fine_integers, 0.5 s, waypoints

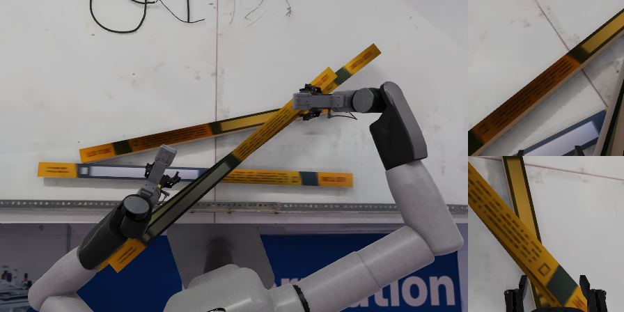R 474 -454 201, 37 28 -89, 90 -35 26, 70. L 420 35 151, 41 -27 -87, -70 -71 -11, 70. Camera 305 -100 1085, 9 -10 -99, -34 -94 6
47367,-45398,20127,-24643,-17881,-7380,7040,42000,3492,15066,27206,-11614,7676,7040

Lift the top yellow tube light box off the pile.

49549,-47674,17375,-20950,-24680,-2109,7040,35121,-5647,16799,25906,-16306,3891,7040
